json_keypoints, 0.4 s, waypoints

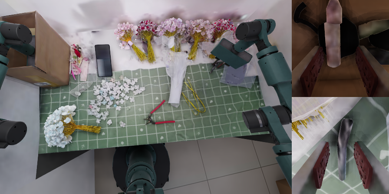R 570 -464 24, 0 0 -100, -64 -77 0, 26. L 611 406 30, 6 1 -100, 100 3 6, 33. Camera 287 -20 661, 19 -5 -98, -8 -100 4
{"right": {"points": [569.9, -464.6, 144.3, 584.2, -446.6, 24.3, 554.8, -481.6, 24.3]}, "left": {"points": [603.3, 405.6, 149.7, 637.1, 407.1, 31.6, 584.3, 405.6, 28.3]}}

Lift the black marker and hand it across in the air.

{"right": {"points": [570.2, -464.7, 133.2, 584.9, -446.6, 13.2, 555.2, -482.0, 13.2]}, "left": {"points": [603.3, 405.6, 149.7, 637.2, 407.2, 31.6, 584.2, 405.6, 28.3]}}
